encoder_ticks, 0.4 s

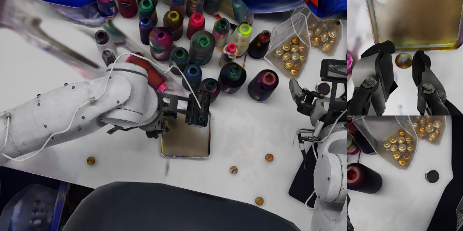R joints -89 -75 91 -126 -74 2 63, 458 -246 180, 81 11 -58, 13 -99 -1, 120. L joints 45 -60 -27 -102 44 -27 -75, 336 55 53, 2 -27 -96, -100 -9 0, 18. Camera 186 2 1021, 17 4 -98, 20 -98 0
1037,1194,3082,613,1201,2070,2770,120,2565,1367,1737,892,2544,1739,1189,18

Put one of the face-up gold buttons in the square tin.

1037,1194,3082,613,1201,2070,2770,120,2571,1245,1798,915,2607,1874,1196,15
